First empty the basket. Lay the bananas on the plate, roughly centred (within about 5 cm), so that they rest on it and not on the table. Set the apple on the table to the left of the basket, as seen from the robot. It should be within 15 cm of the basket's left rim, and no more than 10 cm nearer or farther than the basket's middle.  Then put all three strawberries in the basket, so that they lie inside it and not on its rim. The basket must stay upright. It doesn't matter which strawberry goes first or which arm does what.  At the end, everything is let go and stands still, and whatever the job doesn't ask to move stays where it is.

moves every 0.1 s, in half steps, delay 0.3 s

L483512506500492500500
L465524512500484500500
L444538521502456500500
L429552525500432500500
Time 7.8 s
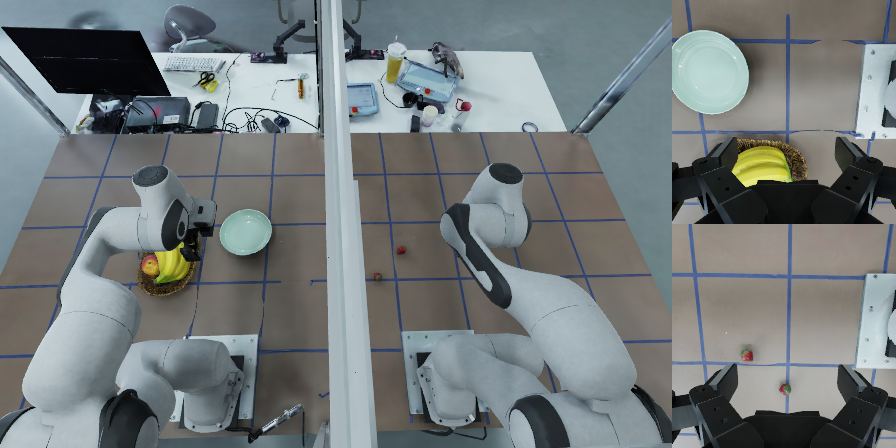C562 R592733362501600499504499400085e595646244 L405734357499600498504498400085e410646241

L423562528500416500500
L423564528498408500500
L427564529498404500500
L431564529500404500500
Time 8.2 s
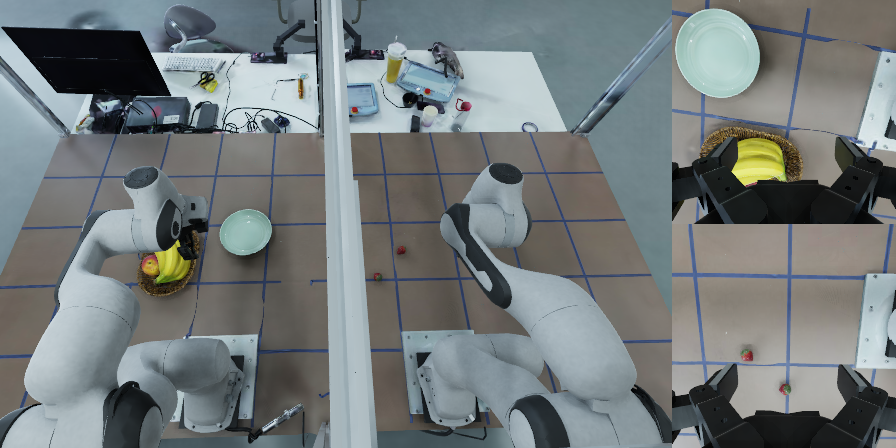C562 R592733362501600499504499400085e595646244 L399736360500600501524501403085e412645244

L435562528500404500500
L439562528500402498500
L441562528500402498500
L441564530502402498500
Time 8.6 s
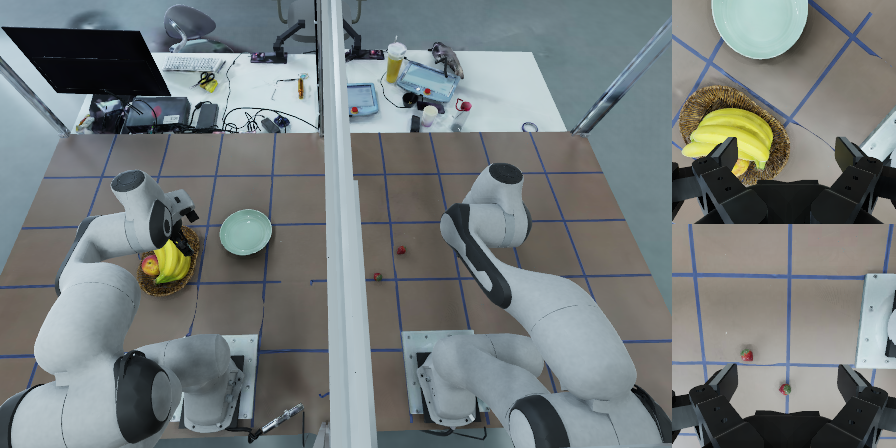C562 R592733362501600499504499400085e595646244 L387744364499600502566502425085e414642252

L441564532502402498500
L442564534501402496500
L444566533501402496500
L444570535501404496500
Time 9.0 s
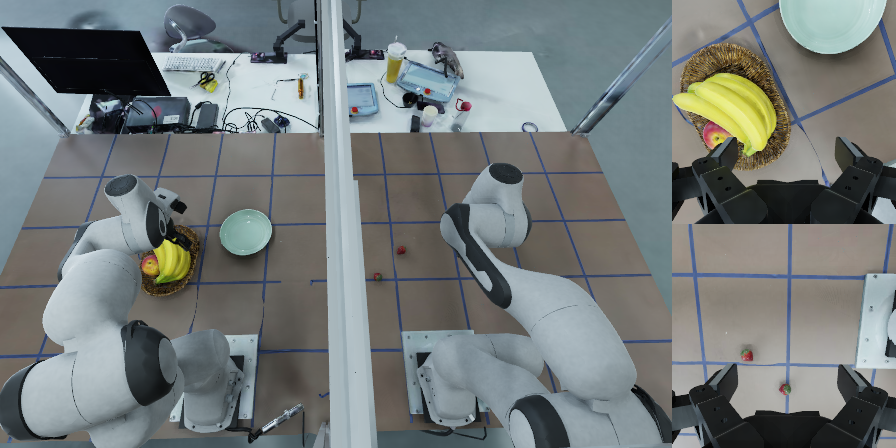C562 R592733362501600499504499400085e595646244 L378751367497600503594504465085e415639262

L444578535501420496500
L444588535499438496500
L457584530499462496500
L469578524498478496500
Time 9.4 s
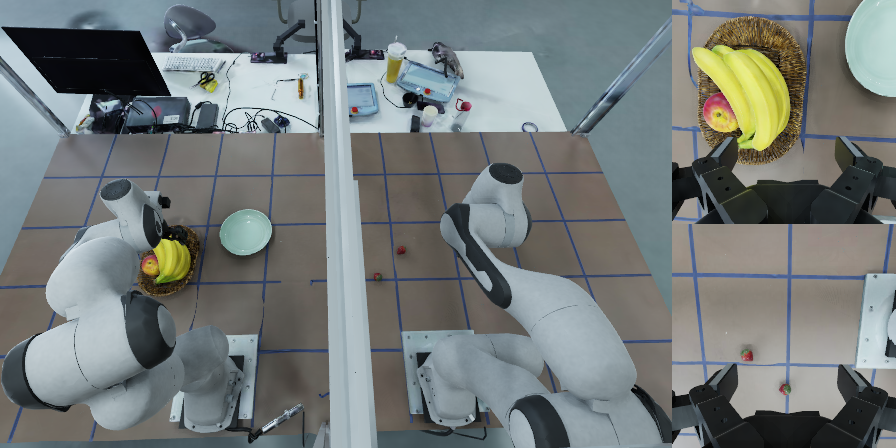C562 R592733362501600499504499400085e595646244 L369759370496600504599503513085e412638273

L482554518498490498500
L492532515498494500500
L495516511
L497506508
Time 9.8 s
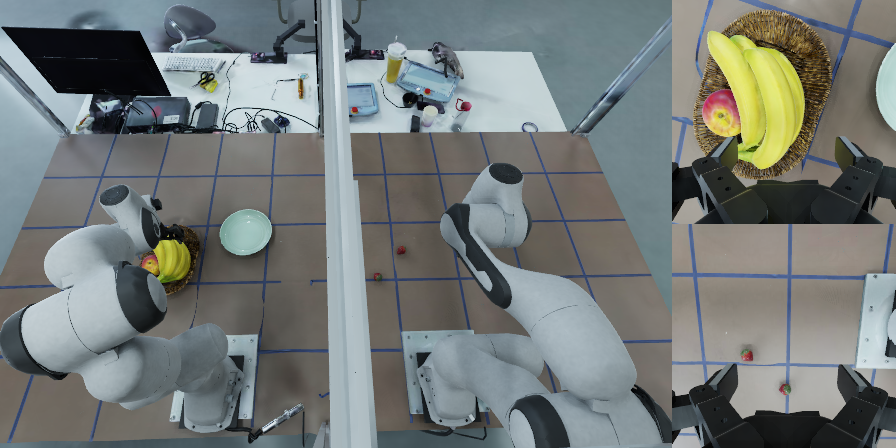C562 R592733362501600499504499400085e595646244 L363770373497600504595501532085e406639284

L497504506
L497506504
L496506502
L496508502
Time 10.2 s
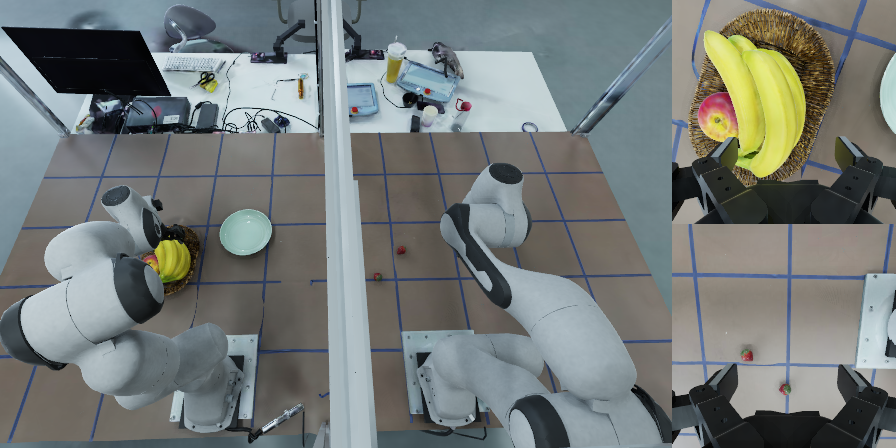C562 R592733362501600499504499400085e595646244 L363772374498600504594501533085e404639287

L496508502
L496506502
L498504502
hold
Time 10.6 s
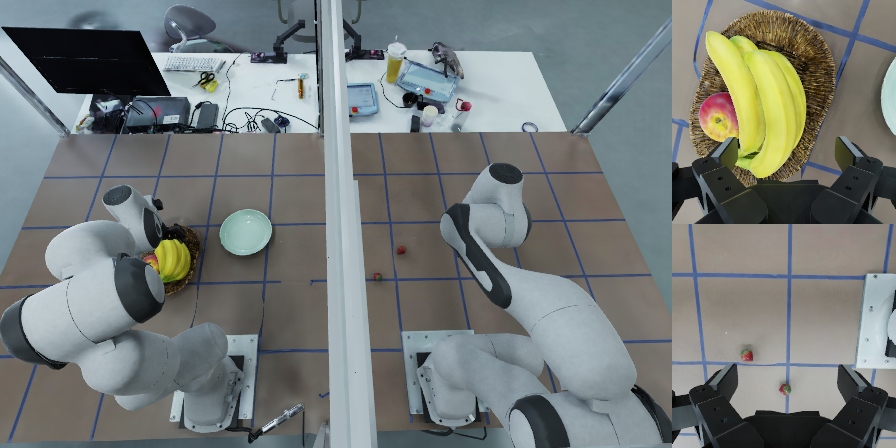C562 R592733362501600499504499400085e595646244 L363772374497600504594502534085e404639287

hold
hold
hold
hold
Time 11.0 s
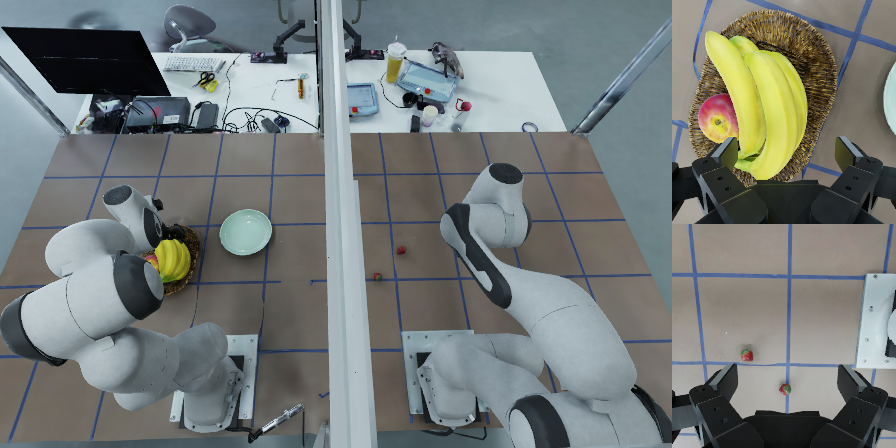C562 R592733362501600499504499400085e595646244 L362773374497600503594502534085e404639288

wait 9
L498520496502502502475
L493544495504502503475
L493564493504502503476
L493580491502502502491
L493574493
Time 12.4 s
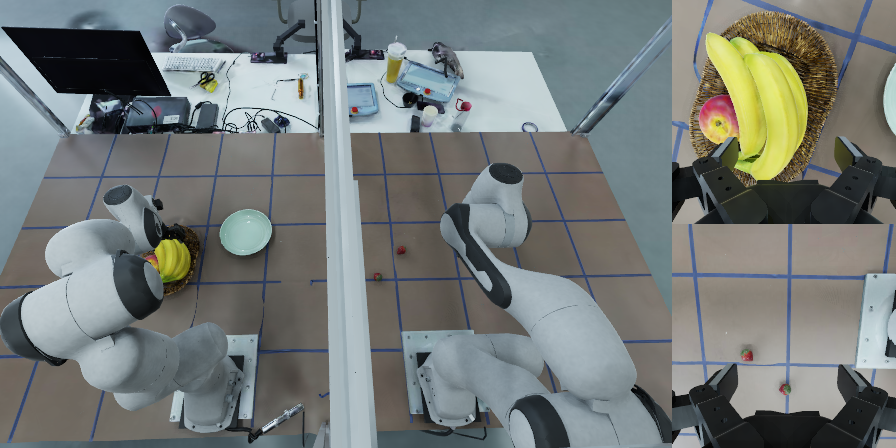C562 R592733362501600499504499400085e595646244 L362773375496600504594502534076e403639289

L492562497
L490546499
L490532499
L488520500500498500482
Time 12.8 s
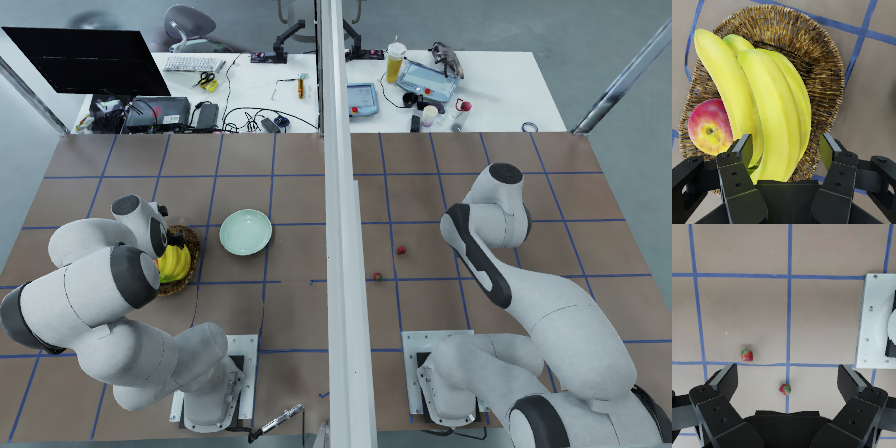C562 R592733362501600499504499400085e595646244 L362781374494600506595503532060e401640293

L488512500500498500482
L486508500500498500483
L488508500
L488508500
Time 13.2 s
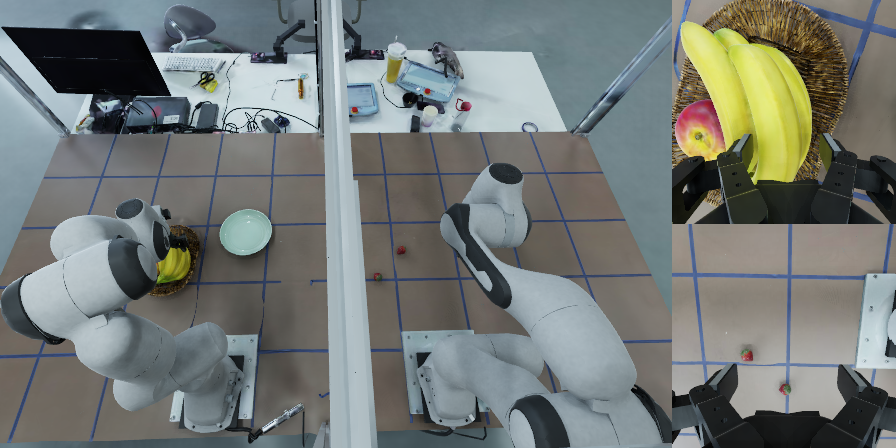C562 R592733362501600499504499400085e595646244 L363786374495600506595503532059e398642297

L488508500
L490508499
L492508501
L496506502
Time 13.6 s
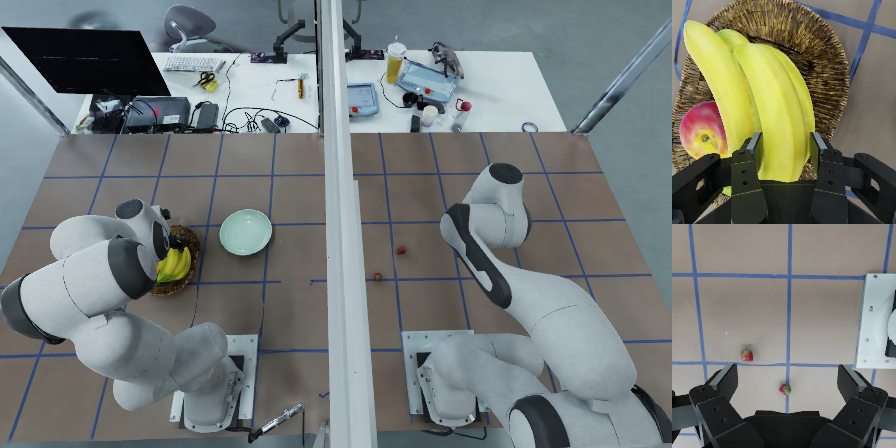C562 R592733362501600499504499400085e595646244 L362786374495600506595503532042e398642297

L498502502
hold
L500500500500500500460
L500500500500500500460
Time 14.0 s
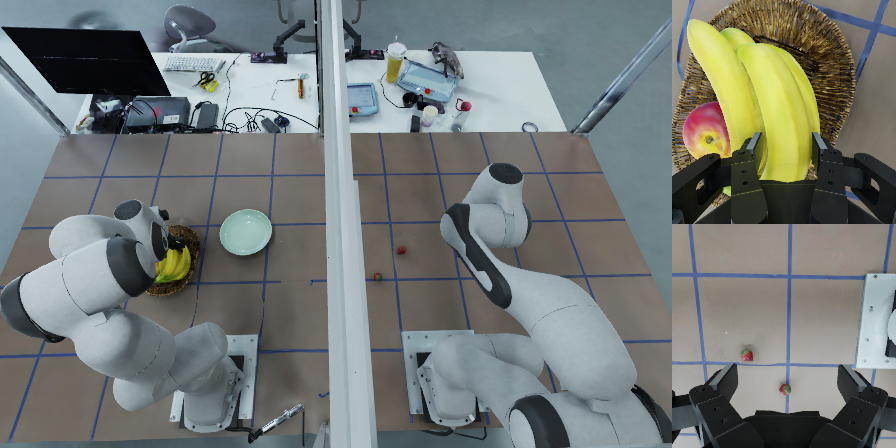C562 R592733362501600499504499400085e595646244 L361787374495600506594503533042e397642298

L500500500500500500460
L502500498500500500470
L502502498500500500470
L502502498500500500470
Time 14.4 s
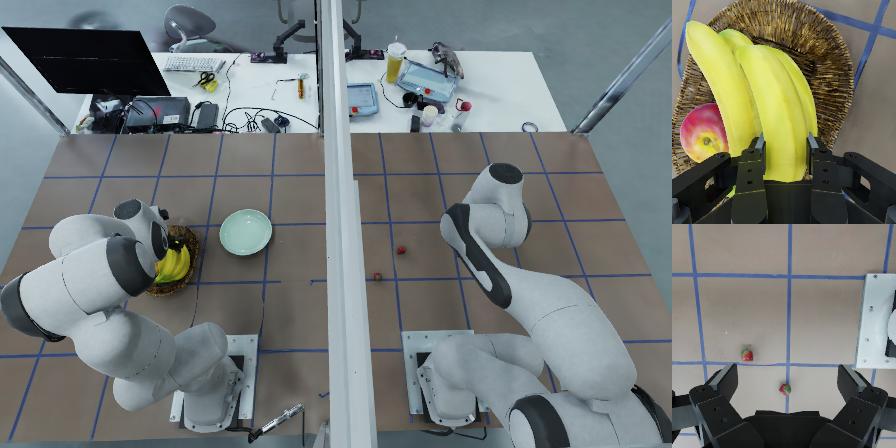C562 R592733362501600499504499400085e595646244 L361787374495600506594503533030e397642298

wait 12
L506478499
L512456500
L538424513
L564392524
L604392543495500505490
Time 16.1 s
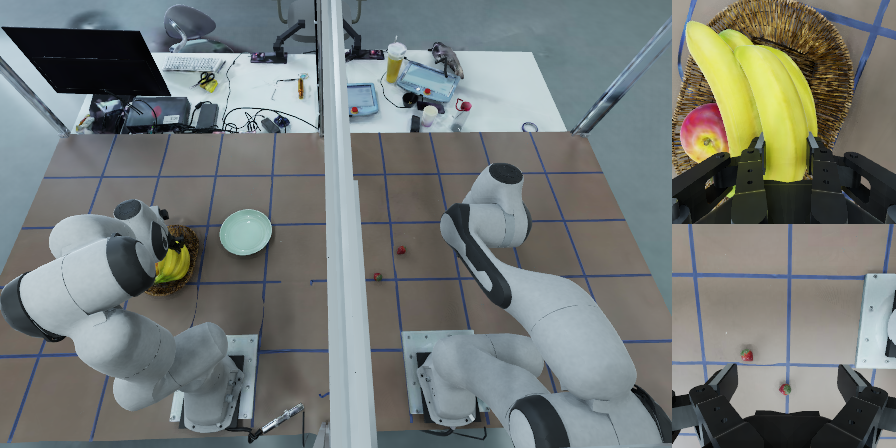C562 R592733362501600499504499400085e595646244 L361787374495600506594503533031e397642298

L636400557491500509490
L655428563488500514490
L657454565484500518490
L651472566482500518490
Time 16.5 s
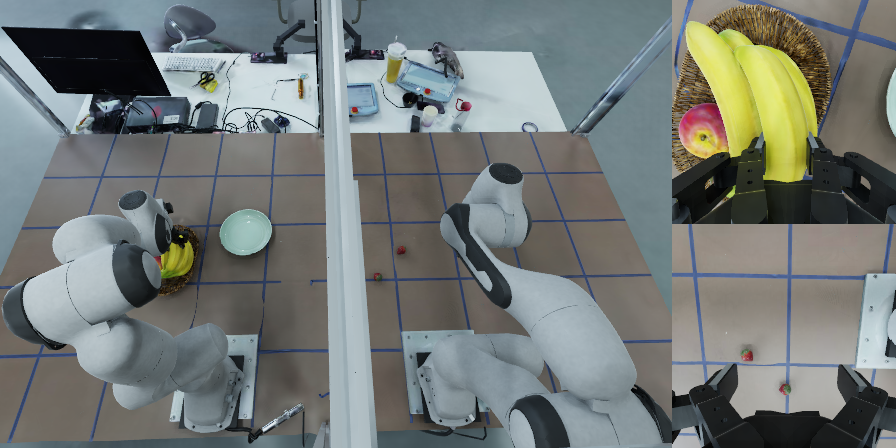C562 R592733362501600499504499400085e595646244 L368779378494600504594504533031e402641294

L646480568480500519490
L642488575480500517490
L643492579478498515490
L643498581478498515490
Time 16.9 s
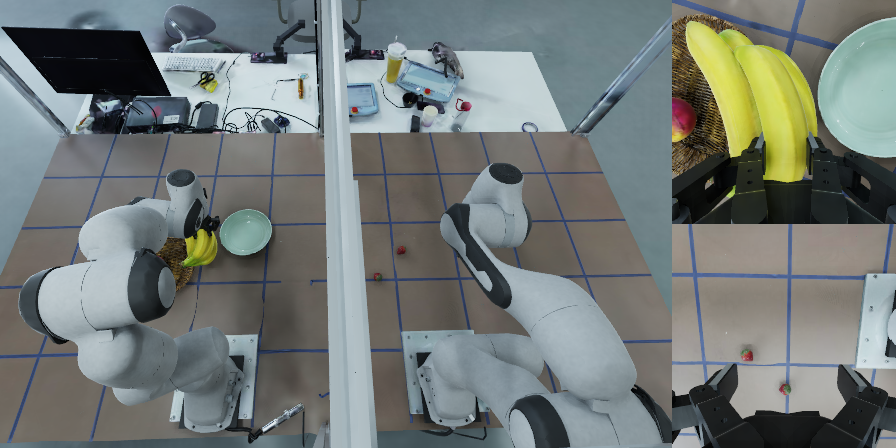C562 R592733362501600499504499400085e595646244 L392774386485599497594515532031e407641295

L643500581478498515490
L626518575483498512490
L611532567489498507490
L577542549493498505490
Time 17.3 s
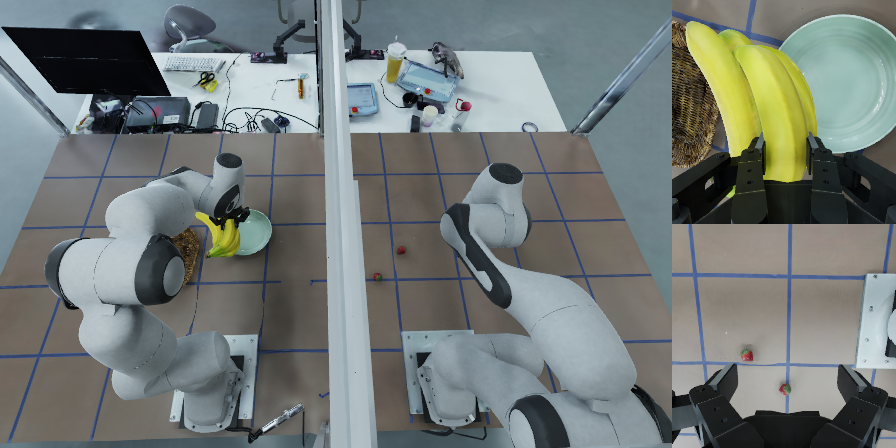C562 R592733362501600499504499400085e595646244 L413774394477596487592526530031e409645307

L546542532494498503490
L521528522
L506512517
L502496516
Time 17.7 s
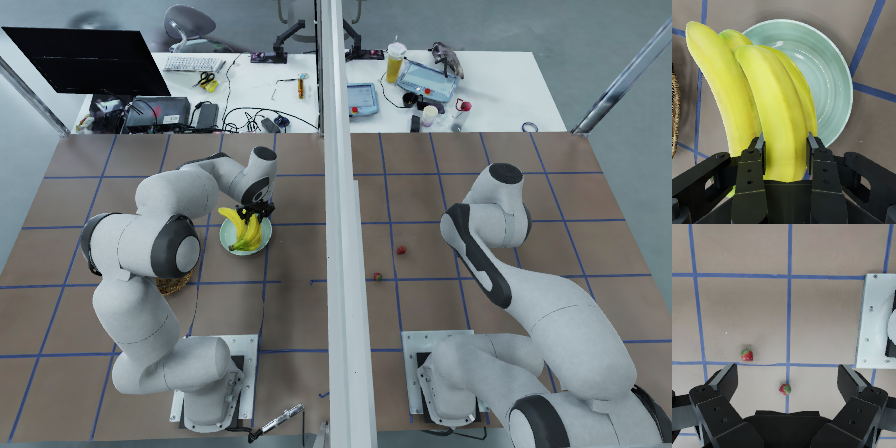C562 R592733362501600499504499400085e595646244 L430782402473595483591531528031e410652321

L505492509
L509490507
L507490507
L507490507
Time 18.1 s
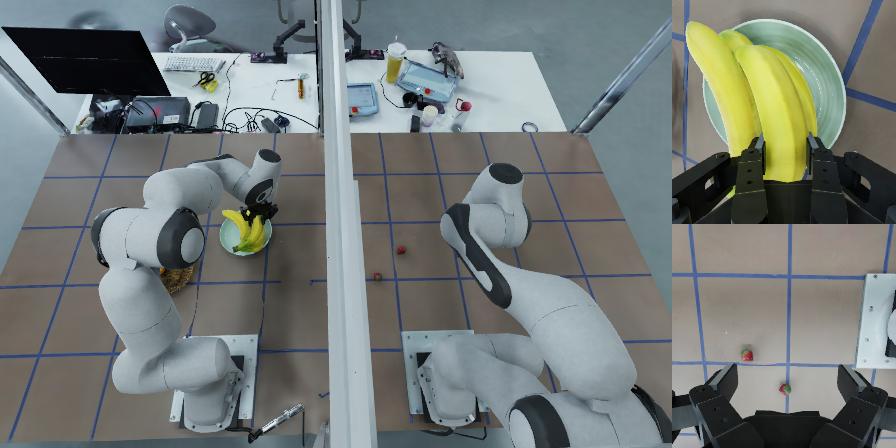C562 R592733362501600499504499400085e595646244 L431787404473594481590532529031e410656327

L507490507
L507490507
L507490507
L505490505
L502490504
L500490500
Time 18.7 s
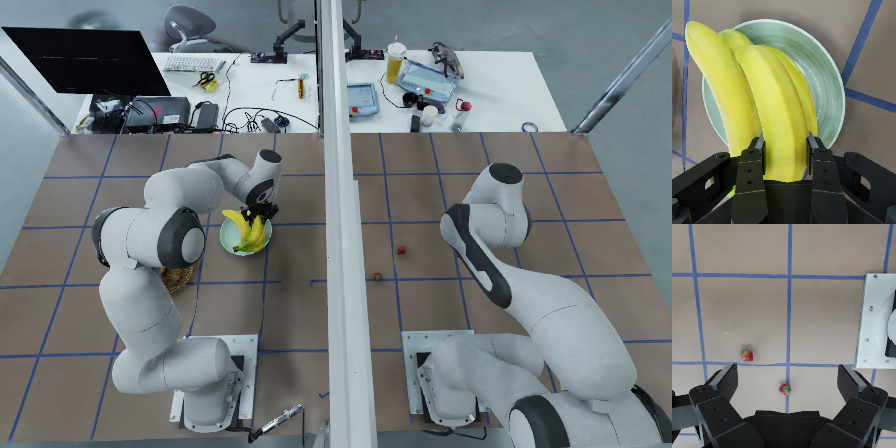C562 R592733362501600499504499400085e595646244 L431787404473594482590532529031e410657327

L498490498
L498492496
L499494496
L499494496
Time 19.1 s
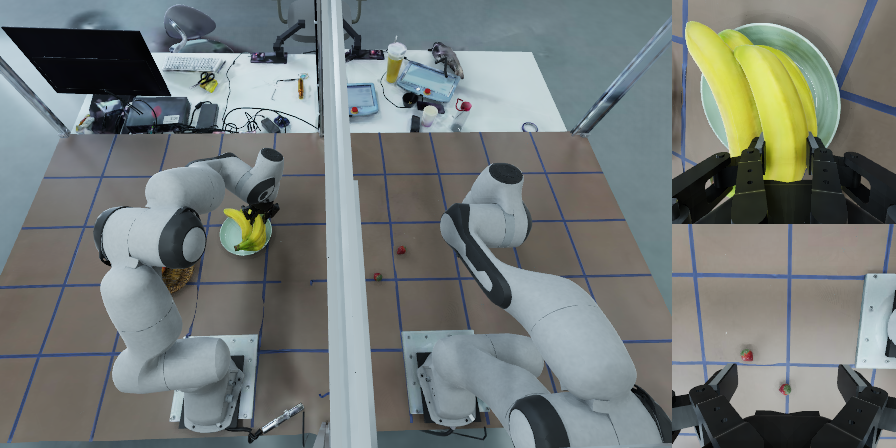C562 R592733362501600499504499400085e595646244 L432787405472594482590532529031e411657327

L499494496
L499494496
L499494496
L499494496
L499494496
L499494496
L499496496
L499496496
L501498496
L501500496
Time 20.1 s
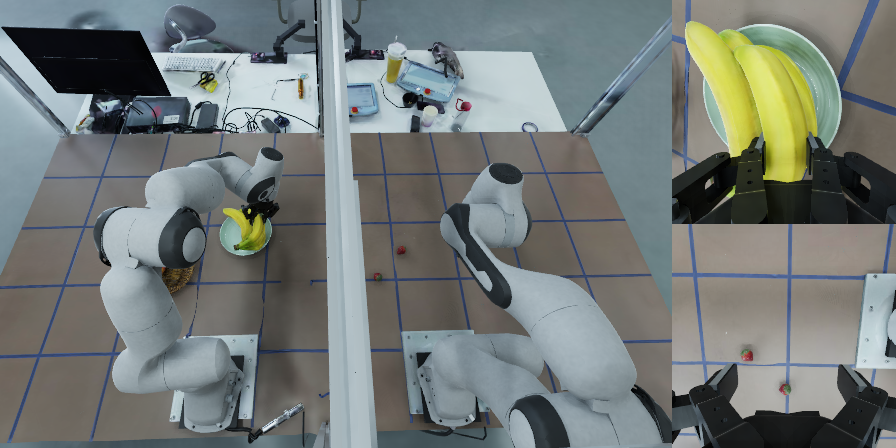C562 R592733362501600499504499400085e595646244 L432786405472594481590532529031e411657327

L501502494
L501502494
L499502496
hold
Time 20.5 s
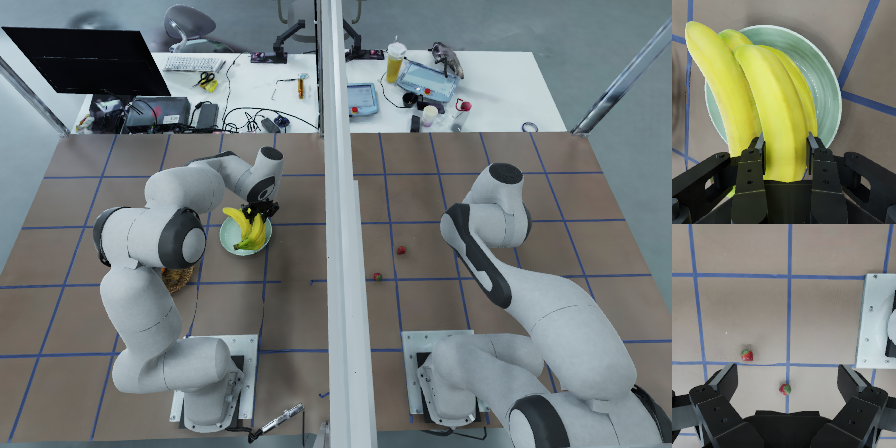C562 R592733362501600499504499400085e595646244 L432786405472594481590532529031e411657327

hold
hold
hold
hold
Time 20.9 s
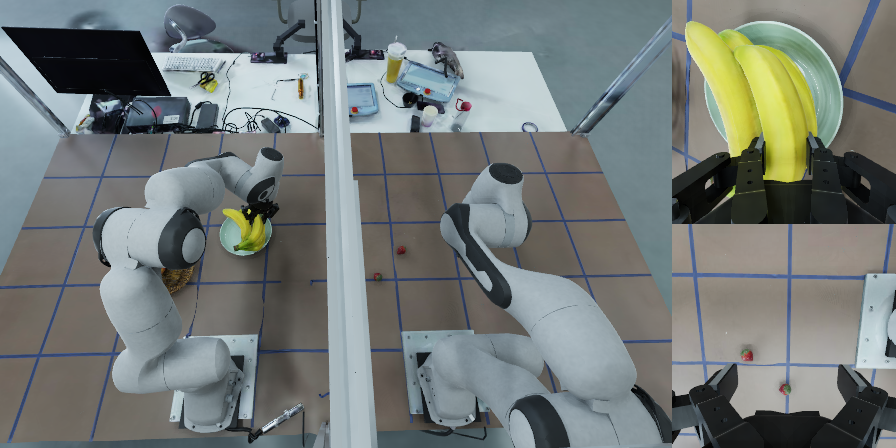C562 R592733362501600499504499400085e595646244 L431786404472594481590533529031e411656327

hold
L500502502500500498530
L500502502500500498530
L500502502500500500530
L500502502500500500522
L500502502500500500509
hold
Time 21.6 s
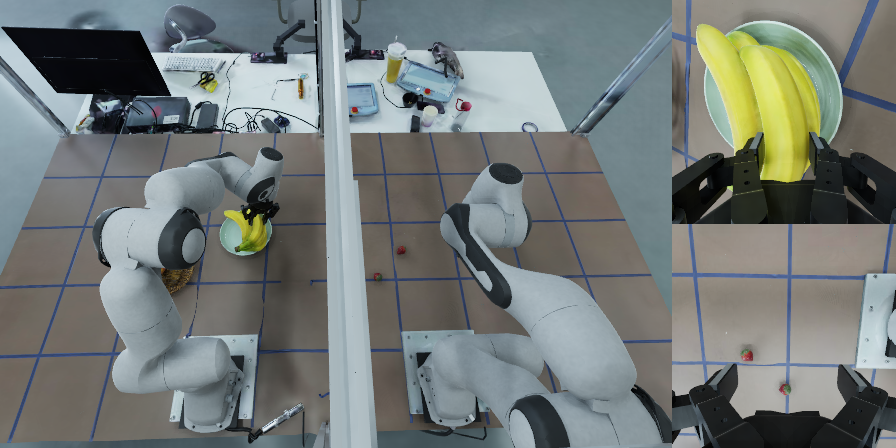C562 R592733362501600499504499400085e595646244 L432786404472594481590532529044e411656327

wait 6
L502480504
L505456507
L477422497
L450392484
L402394460498516498500
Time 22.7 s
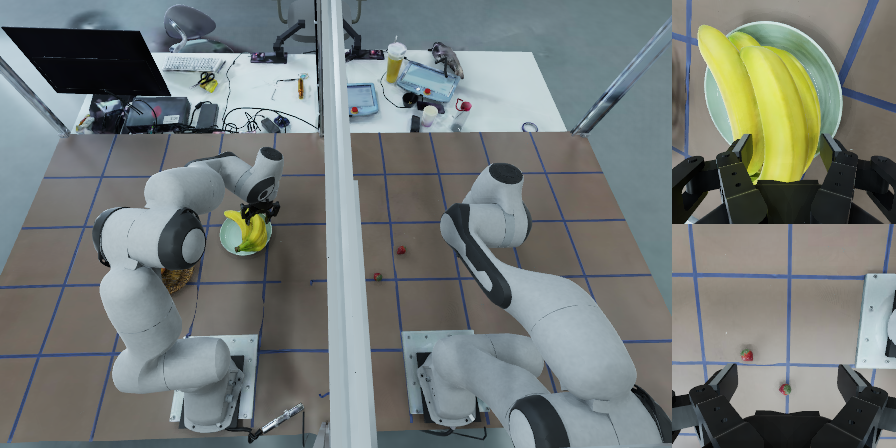C562 R592733362501600499504499400085e595646244 L432786404472594481590532529060e411656327

L363410439497532494500
L341442419497556488525
L337468410496574484525
L343488407498586482524
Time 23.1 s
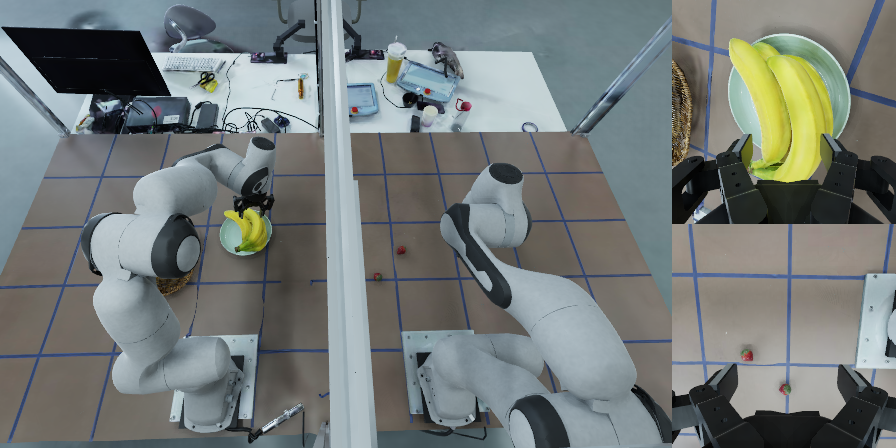C562 R592733362501600499504499400085e595646244 L428775405473595482591531527060e410652321

L353496408497592480511
L360504411497594480500
L367508418498592482500
L406506439498566488500
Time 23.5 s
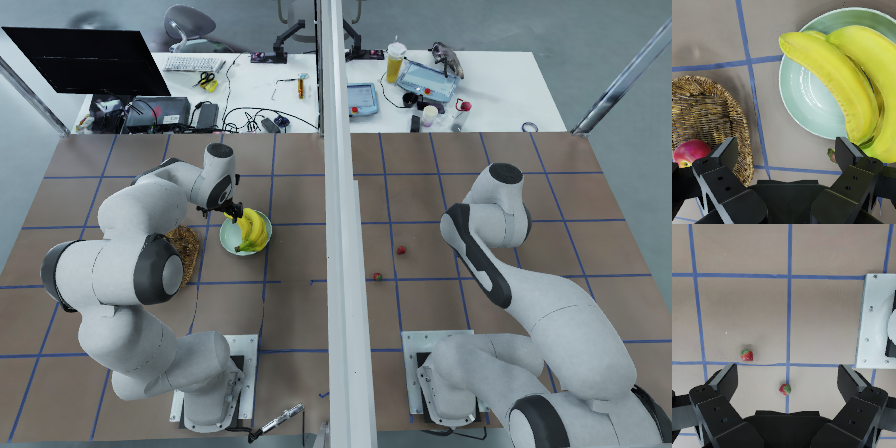C562 R592733362501600499504499400085e595646244 L401768395477597489597522487085e407643303

L410512443498566488500
L447508462499546492500
L434514460498556488500
L450512468499542492500
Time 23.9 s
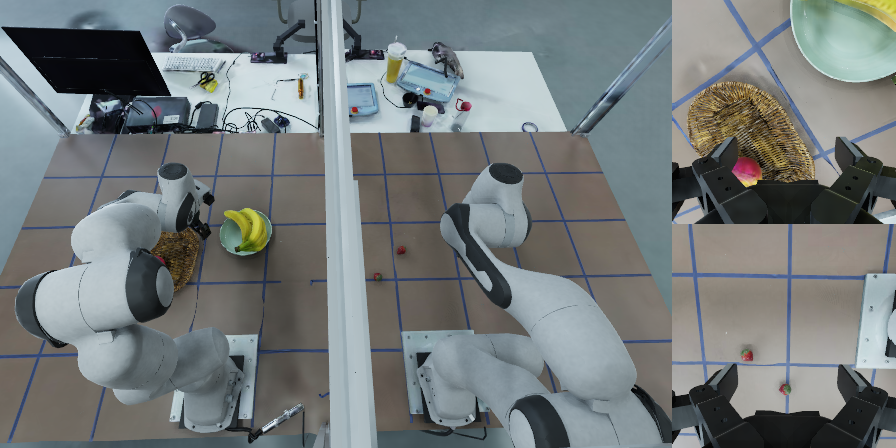C562 R592733362501600499504499400085e595646244 L382770386483598496586513450085e407640293

L429518461497554488500
L443516467497542492500
L427524461497554488500
L444522469499542492500
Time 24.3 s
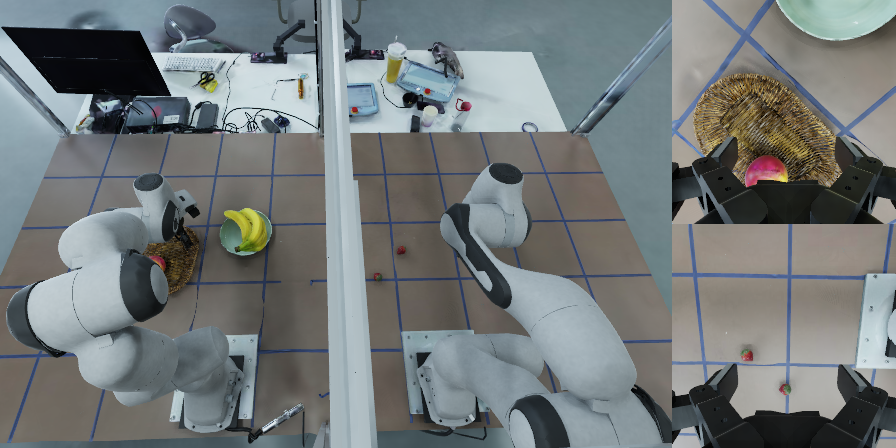C562 R592733362501600499504499400085e595646244 L371772380488599500568508427085e405640290

L423538463498554488500
L404554456496562486500
L398570456494554487500
L398584460495538491500
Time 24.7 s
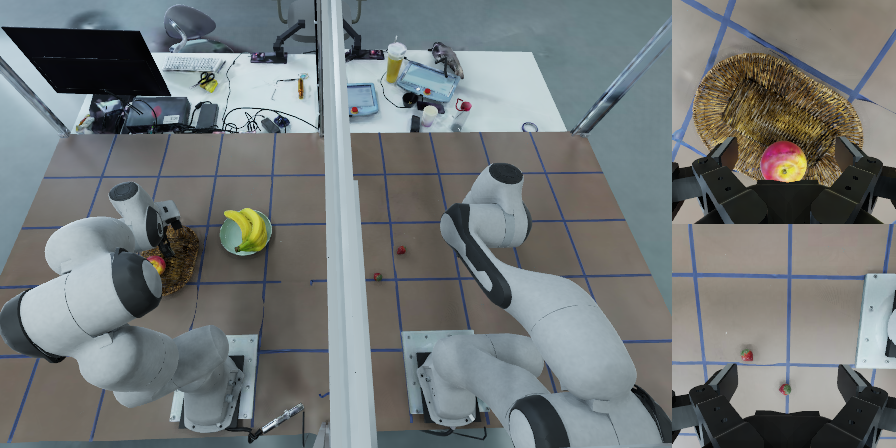C562 R592733362501600499504499400085e595646244 L360774374493600501548504412085e402640290

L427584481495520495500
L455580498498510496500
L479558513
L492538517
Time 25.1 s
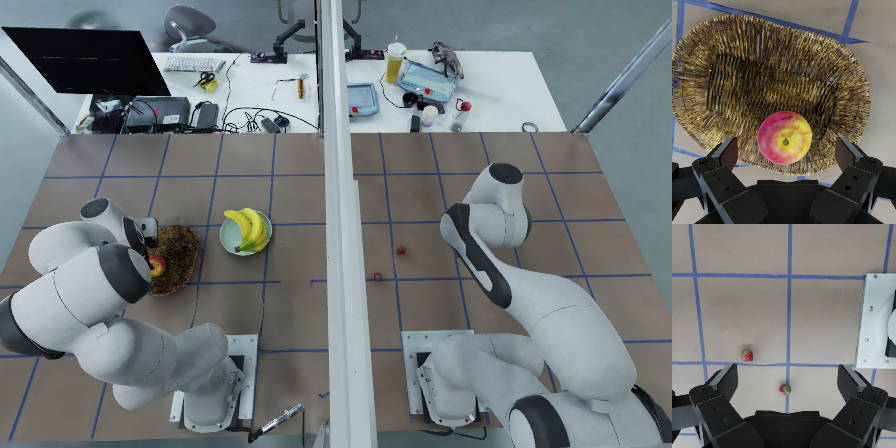C562 R592733362501600499504499400085e595646244 L346781366499600501525502403085e397641293

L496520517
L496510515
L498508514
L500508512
